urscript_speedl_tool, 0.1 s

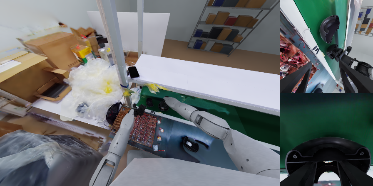R 295 926 465, 3 99 10, 93 1 -36, 44. L 52 818 389, 59 63 51, 39 -77 50, 63. Base. Camera 959, 0 80 60, 100 0 0

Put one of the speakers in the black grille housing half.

speedl(in_tool([0.003, -0.015, -0.130, -0.02, -0.03, -0.01]), a=5) # right
rq_move(131) # right
speedl(in_tool([0.000, 0.000, 0.000, 0.00, 0.00, 0.00]), a=5) # left
rq_move(73) # left
set_base([0.000, 0.000, 0.00])
